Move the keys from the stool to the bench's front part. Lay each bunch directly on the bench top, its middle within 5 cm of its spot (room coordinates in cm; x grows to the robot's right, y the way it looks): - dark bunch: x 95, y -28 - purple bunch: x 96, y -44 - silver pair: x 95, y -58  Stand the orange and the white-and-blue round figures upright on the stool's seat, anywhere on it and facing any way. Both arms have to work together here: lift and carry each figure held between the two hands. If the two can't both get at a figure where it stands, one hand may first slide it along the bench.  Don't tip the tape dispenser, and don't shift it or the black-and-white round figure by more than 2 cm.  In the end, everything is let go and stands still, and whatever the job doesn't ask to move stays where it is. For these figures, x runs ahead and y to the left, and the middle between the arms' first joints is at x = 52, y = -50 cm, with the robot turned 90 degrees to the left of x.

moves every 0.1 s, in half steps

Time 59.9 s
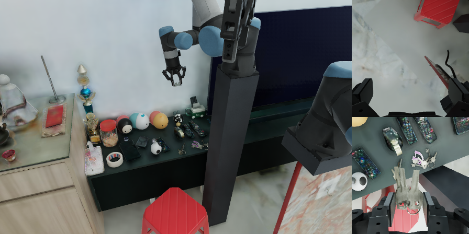C537 R502661547520598495598480498031 L530542355500600498540502591085

R549544552503554497490
R571562572503578497490
R596578585503600497490
R621594594502620494490
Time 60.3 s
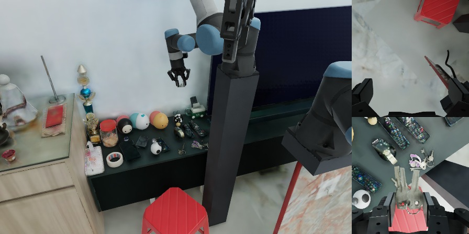C537 R510667555518598491593480469031 L530542355500600498540502591085

R645608593502638494490
R665620587501652492490
R682628572502664490490
R694634551500674489490
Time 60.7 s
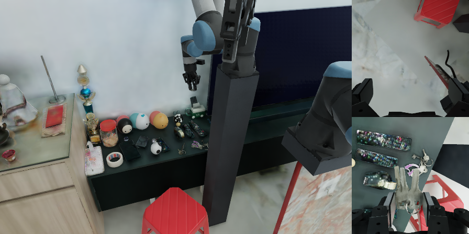C537 R529681566513598482557478421031 L530542355500600498540502591085

R698638527498678488490
R695638502497682488490
R685636480493680486490
R670630460490676487490
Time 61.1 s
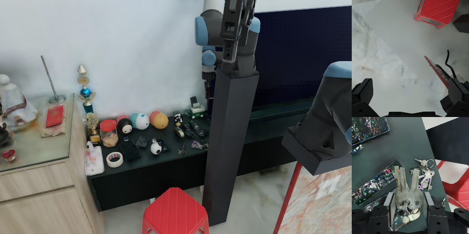C537 R552697569501597476486476404031 L530542355500600498540502591085

R651622443490670487490
R627610433490660489490
R603598427489646491490
R581586428489632491490
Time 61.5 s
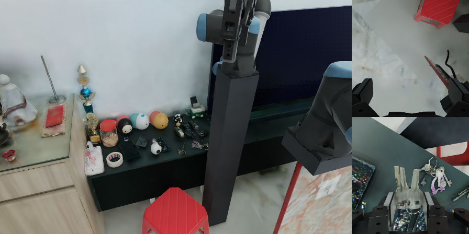C537 R569711562489596476428475435031 L530542355500600498540502591085

R561572435490612493490
R544558445491590496490
R526542459493566497490
R515526471494542498490
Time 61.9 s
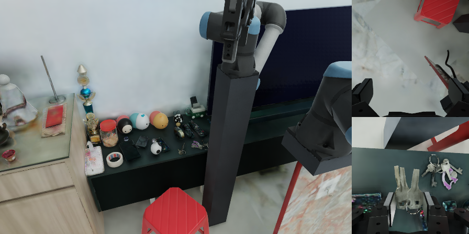C537 R576718555482596478408476470031 L530542355500600498540502591085

R505516483496524498490
R502508490498512499490
R499504493
R498502495
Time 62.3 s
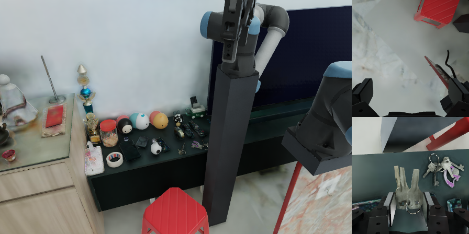C537 R576719554481596479406476477031 L530542355500600498540502591085

R497502497
hold
hold
hold
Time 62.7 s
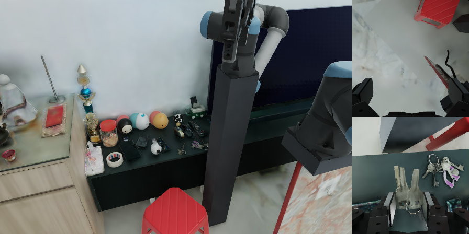C537 R576720554481596478406476478031 L530542355500600498540502591085

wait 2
R500512500
R500524500
R500534500
R500542500
R500546500
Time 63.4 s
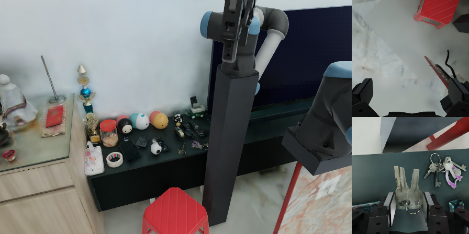C537 R576723554481596479406476478031 L530542355500600498540502591085

R500548500
R500546500
R500546500
R498548499
